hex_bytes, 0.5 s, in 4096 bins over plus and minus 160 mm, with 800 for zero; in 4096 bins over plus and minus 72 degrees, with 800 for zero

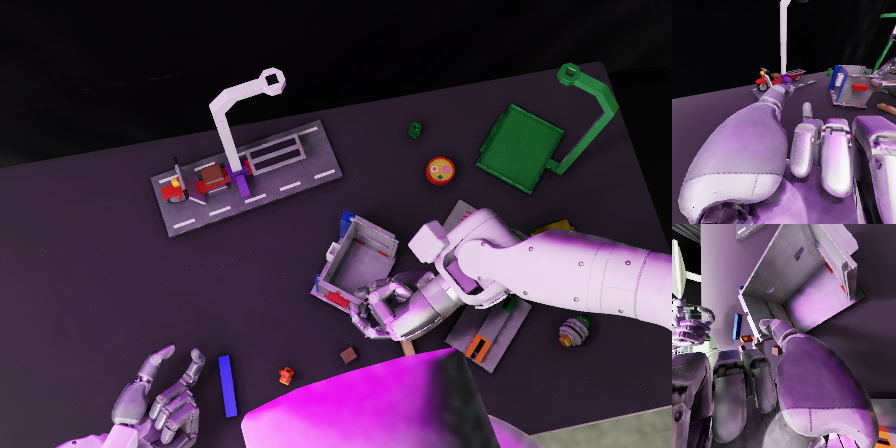R 28 971 183, -85 44 30, 38 11 92, 1, tips -42 -90 193, -41 -95 192, -28 -77 98, -6 -78 91, 12 -85 82. L -214 941 105, 38 -24 89, 70 71 -11, 29, tips -47 78 196, -47 116 196, -26 79 99, -6 81 93, 13 87 83. Camera 1059, 0 96 30, 100 0 0

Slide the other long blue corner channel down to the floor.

800800800800800800FFF8008008008008008008008008008008008008008008008449F862B8CA3E248BB24800800800800800800800800800800800800800800800
